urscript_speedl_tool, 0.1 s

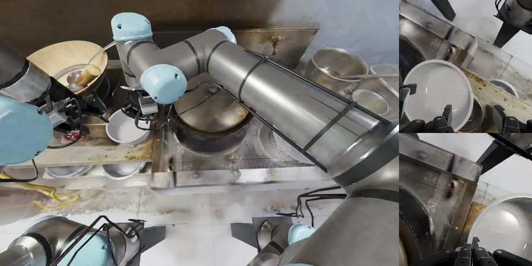R -181 482 317, -16 99 -7, -91 -17 -36, 3. L -309 414 253, 14 99 9, -84 17 -52, 60. Camera 753, 1 88 48, 100 -1 0

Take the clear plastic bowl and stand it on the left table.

speedl(in_tool([0.000, 0.000, 0.000, 0.00, 0.00, 0.00]), a=5) # right
rq_move(255) # right
speedl(in_tool([-0.002, -0.003, 0.085, 0.00, 0.00, 0.00]), a=5) # left
rq_move(81) # left
